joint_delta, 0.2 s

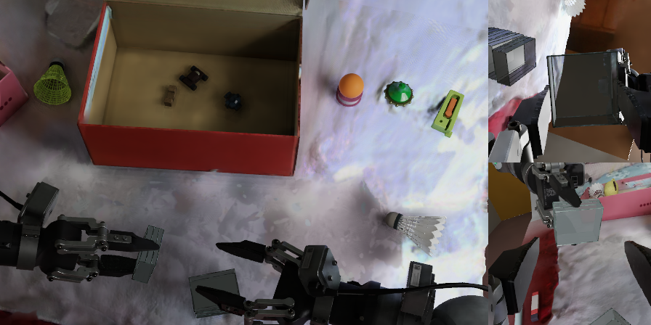R joints -4 32 -84 83 82 36 -54, 348 -67 211, 7 99 -10, 95 -10 -30, 65. L joints 12 -27 71 -106 -144 17 16, 345 18 199, 22 -91 -34, 29 -27 92, 46. Camera 142 -153 975, 41 10 -91, 23 -97 0

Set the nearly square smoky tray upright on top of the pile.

R544370487616439398620501 L447486495391466383273489
